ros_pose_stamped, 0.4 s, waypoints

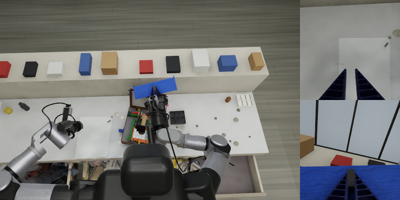R 528 -78 352, 99 11 1, 10 -97 22, 12. L 395 377 195, 52 -1 -86, -2 -100 0, 18. Camera -1 -26 1341, 42 -2 -91, -4 -100 1
right_pose: {position: {x: 0.5284, y: -0.0778, z: 0.3519}, orientation: {x: 0.692, y: 0.116, z: 0.711, w: 0.040}}
right_gripper: {position: 0.0120}
left_pose: {position: {x: 0.3947, y: 0.3770, z: 0.1952}, orientation: {x: 0.963, y: -0.009, z: 0.268, w: 0.002}}
left_gripper: {position: 0.0177}

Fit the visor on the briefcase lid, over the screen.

right_pose: {position: {x: 0.5247, y: -0.0612, z: 0.3394}, orientation: {x: 0.792, y: 0.003, z: 0.608, w: 0.048}}
right_gripper: {position: 0.0000}
left_pose: {position: {x: 0.3948, y: 0.3768, z: 0.1953}, orientation: {x: 0.963, y: -0.009, z: 0.268, w: 0.002}}
left_gripper: {position: 0.0190}
